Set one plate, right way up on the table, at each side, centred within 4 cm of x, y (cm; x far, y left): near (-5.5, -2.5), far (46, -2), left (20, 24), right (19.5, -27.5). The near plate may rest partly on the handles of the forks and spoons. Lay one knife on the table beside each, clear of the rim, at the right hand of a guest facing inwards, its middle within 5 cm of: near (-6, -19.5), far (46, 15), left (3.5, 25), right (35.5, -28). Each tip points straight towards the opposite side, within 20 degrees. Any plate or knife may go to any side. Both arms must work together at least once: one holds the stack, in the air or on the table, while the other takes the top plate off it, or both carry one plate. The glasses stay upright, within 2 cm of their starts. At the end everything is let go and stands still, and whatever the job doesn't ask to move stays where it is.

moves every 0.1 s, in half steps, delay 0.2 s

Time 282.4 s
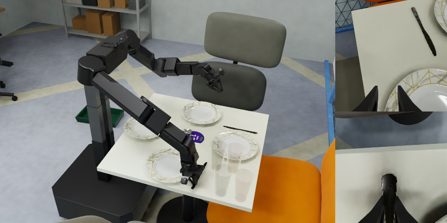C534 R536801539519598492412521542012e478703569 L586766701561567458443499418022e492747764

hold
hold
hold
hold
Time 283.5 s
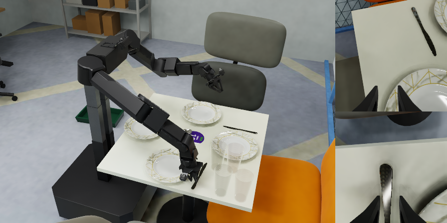C534 R533792539519598490412521543022e473695562 L586766701561567458443499418022e492747764

R462498632514524521500e459516462
R464522661526532520500
R465526621515538524500
R476514598510544522500
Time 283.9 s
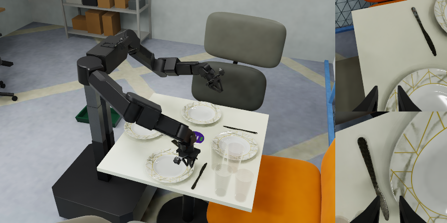C534 R527785558506600495424508565022e465689554 L586766701561567458443499418022e492747764

R489506582507546519500e506530506
R492506586507544519500e510530511
R492510579507546519500
R493508568502546518500
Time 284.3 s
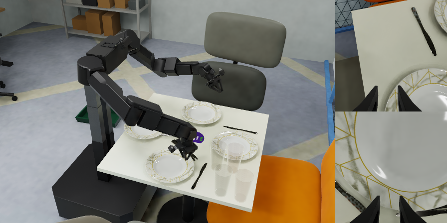C534 R524786572490600501455495589022e466694555 L586766701561567458443499418022e492747764

R499502564503548516500
R496504561504548518500
R496506559504548518500
R497506558504548518500e529506532
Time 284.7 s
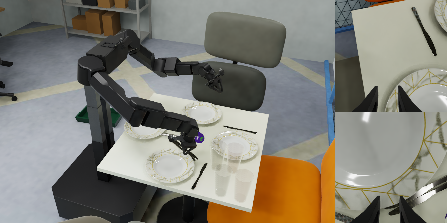C534 R523786582480598508494491599022e470697559 L586766701561567458443499418022e492747764

R499502558502548518500e529502534
R502502546496548518500
R503500545500552517500
R508500542501554515500
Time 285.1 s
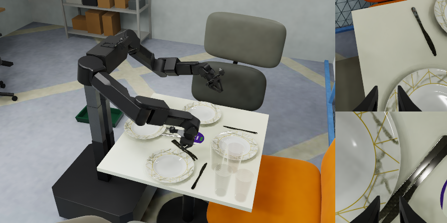C534 R522787594471594519532491594022e474699564 L586766701561567458443499418022e492747764

R503506545502554516500
R502506548502552518500
R503516545503548516500e513530525
R505526538503544514500
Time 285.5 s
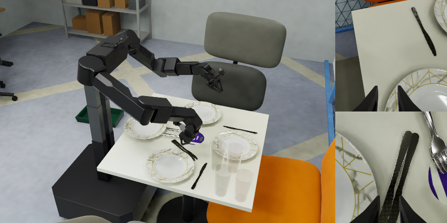C534 R522786602470591531567497574022e477703568 L585766701561567458443499418022e492747764

R502536516499524509500
R501540508501510504500
R499526498
R502512499
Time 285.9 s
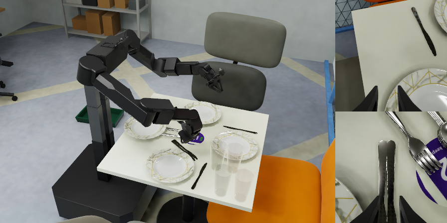C534 R523792607472589537580500560022e478708571 L585766701561567458443499418022e492747764

hold
hold
hold
hold
